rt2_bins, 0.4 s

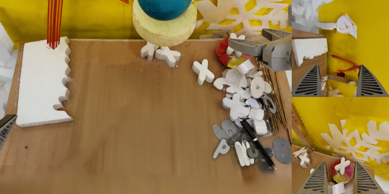R 653 -251 112, 71 23 -66, 31 -95 0, 85. L 434 252 263, 93 1 -36, 36 1 93, 119. Camera 269 3 613, 41 1 -91, 0 -100 -1

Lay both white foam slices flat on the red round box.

0 117 124 139 128 126 127 69 128 128 128 128 128 128 3
